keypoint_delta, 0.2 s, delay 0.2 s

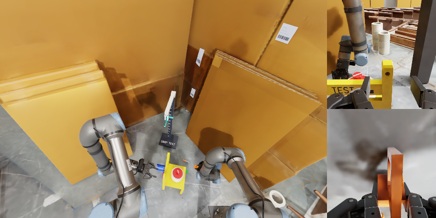R 401 1552 604, -45 86 25, -49 0 -87, 33. L -36 1170 410, 94 26 -20, -21 0 -98, 58. Camera 1576, 1 72 70, 100 -2 0

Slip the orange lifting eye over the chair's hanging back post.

R490433494483498472518500528 L500500500499500496501500505
